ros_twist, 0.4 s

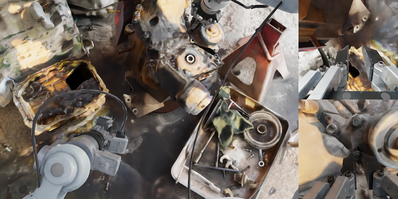R 640 -332 366, 22 14 -96, -78 -57 -27, 13. L 437 3 325, 52 -40 -76, -58 49 -65, 19. Camera 104 6 1195, 38 -13 -92, -33 -94 0

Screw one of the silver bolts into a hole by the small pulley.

right_twist: {linear: {x: 0.002, y: 0.002, z: -0.009}, angular: {x: 0.18, y: 0.13, z: -0.80}}
right_gripper: {position: 0.000}
left_twist: {linear: {x: -0.051, y: 0.043, z: -0.115}, angular: {x: 0.49, y: 0.03, z: -0.50}}
left_gripper: {position: 0.020}
